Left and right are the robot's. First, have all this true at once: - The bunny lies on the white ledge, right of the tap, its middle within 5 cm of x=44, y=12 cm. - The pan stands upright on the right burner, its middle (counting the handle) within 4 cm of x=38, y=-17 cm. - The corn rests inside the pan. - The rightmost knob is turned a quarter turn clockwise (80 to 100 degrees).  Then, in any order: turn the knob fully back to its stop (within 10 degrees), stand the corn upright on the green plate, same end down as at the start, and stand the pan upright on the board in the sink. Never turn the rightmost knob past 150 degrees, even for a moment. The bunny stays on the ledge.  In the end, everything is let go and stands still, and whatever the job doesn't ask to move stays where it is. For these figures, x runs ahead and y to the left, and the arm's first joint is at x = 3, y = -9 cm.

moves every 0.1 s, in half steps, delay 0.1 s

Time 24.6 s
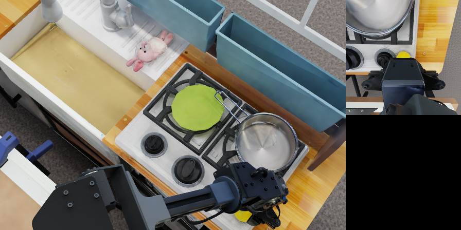C568 R533685280496600497421499562027

R507438505
R505460503
R505480503
R500490502
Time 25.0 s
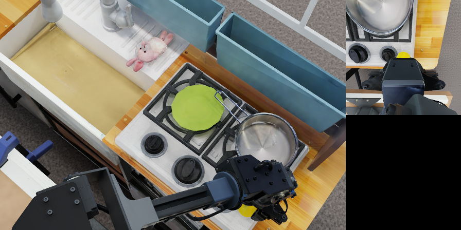C568 R533677281496600497421499561027

R502490502
R502492502
R500492502
R500492500
R500496500
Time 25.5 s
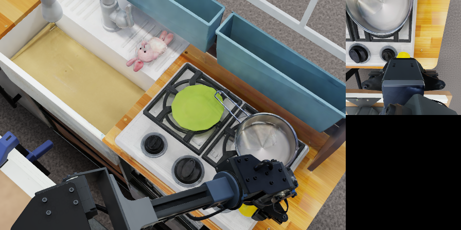C568 R534677281497600497421499561027

hold
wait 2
R504478524
R509458545
R517464564
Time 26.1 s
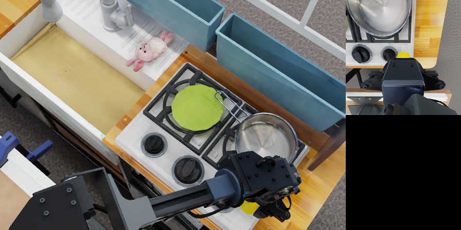C568 R534673283496600498422499563027

R520482570
R520492572
R511504545
R513514544
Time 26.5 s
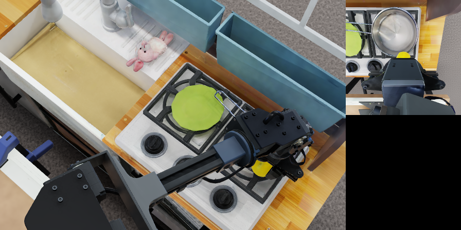C568 R538667296499600500422500562027

R519520556
R518524562
R509538541
R505546519
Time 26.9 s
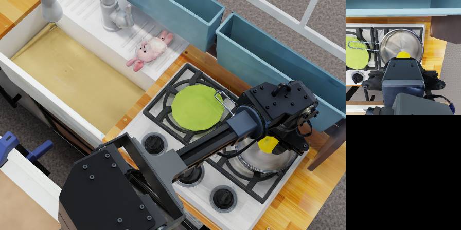C568 R542669306499600499422499562027

R503544508
R501536506
R499530504
R496530503
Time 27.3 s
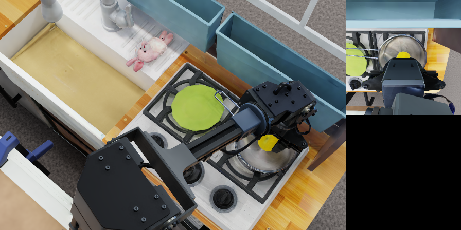C568 R543674308499600499422499562027

R496530501
R496528501
R494528503
R496528501
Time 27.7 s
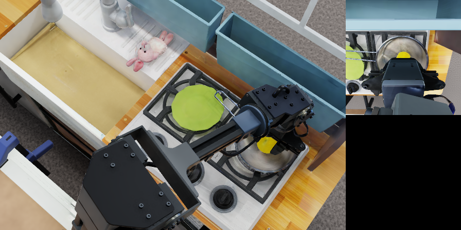C568 R543677308499600499422500562027

R496526501
R496518501
R496514501
R496512501
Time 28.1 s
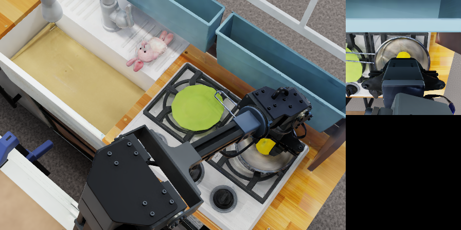C568 R543679308499600499422500562027

R496512501
R496512501
R496510499
R498506500
R498504500
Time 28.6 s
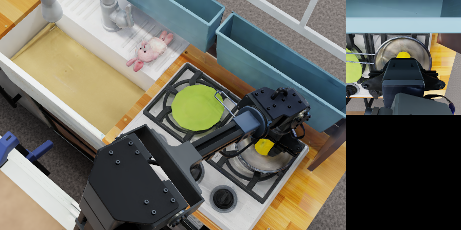C568 R543680308498600498422499562027

hold
R500502500500500500516
R500502500500500500516
R498502500498500500513
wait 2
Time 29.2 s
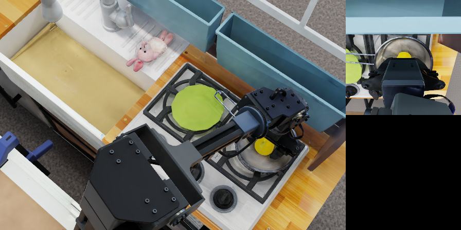C568 R543681308498600498422500562041

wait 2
R502472500
R500444500500498500500
R485442480502496498481
R469450459503496495481
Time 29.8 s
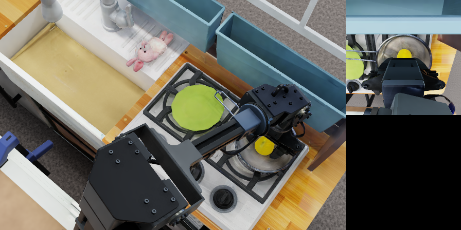C568 R542677308496600496421499562037

R471464458502496498488
R468484457
R464498443
R461498437502500498500
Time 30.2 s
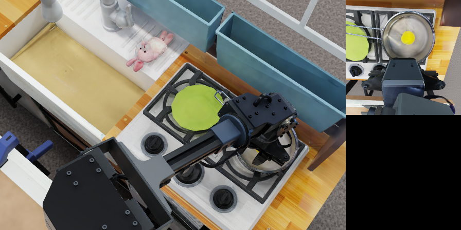C568 R534673300496600496419499559022

R462510443
R465520449504498497500
R468522453
R483510470
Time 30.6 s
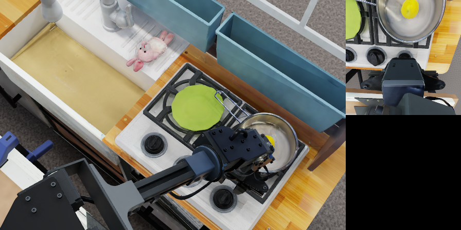C568 R526677290496600496418499557022

R494516489
R501524496
R499528496
R499522496
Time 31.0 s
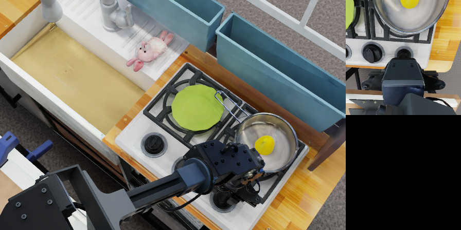C568 R525680287499600497418501557022

R499522496
R500516498
R499514496
R499516496
